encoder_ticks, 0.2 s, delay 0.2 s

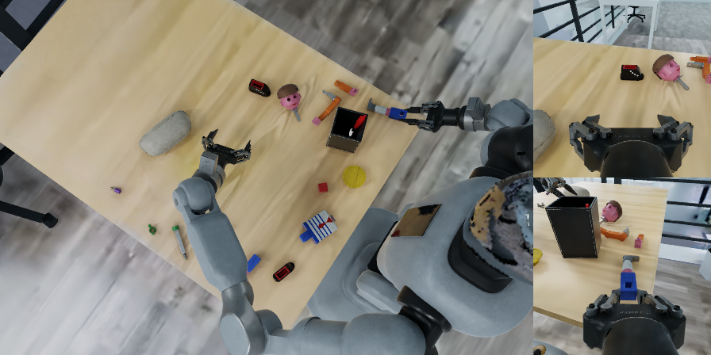R joints -134 67 62 112 24 4 -32, 206 -390 18, 79 23 -57, 28 -96 0, 28. L joints 25 -63 21 -66 -21 19 49, 590 -39 54, 22 -78 -59, -96 -27 0, 102. Camera 251 250 1356, 14 -18 -97, -82 -57 -1
519,2806,2749,3317,2326,2095,1683,28,2335,1336,2293,1294,1804,2267,2600,102

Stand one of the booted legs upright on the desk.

497,2806,2775,3347,2340,2080,1678,0,2335,1336,2293,1294,1804,2267,2600,102
